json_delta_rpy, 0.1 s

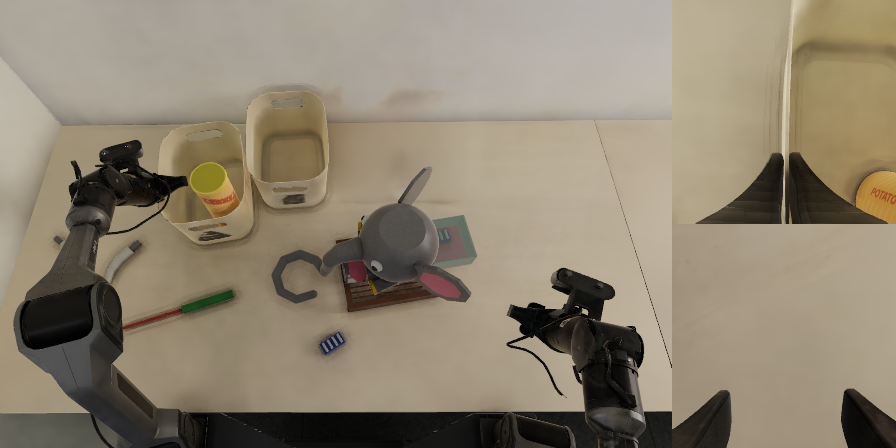R 177 -344 161, 30 -14 -94, -40 -92 1, 57. L 467 385 131, 48 -2 -88, 18 -98 12, 2. Camera 21 8 915, 42 1 -91, 0 -100 -1

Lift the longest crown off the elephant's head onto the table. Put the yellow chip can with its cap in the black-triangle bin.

{"right": {"grip": 0.59}, "left": {"position": {"x": 4.8, "y": 3.8, "z": 0.2}, "rotation": {"roll": 0.0, "pitch": 0.0, "yaw": -0.6}, "grip": 0.00}}
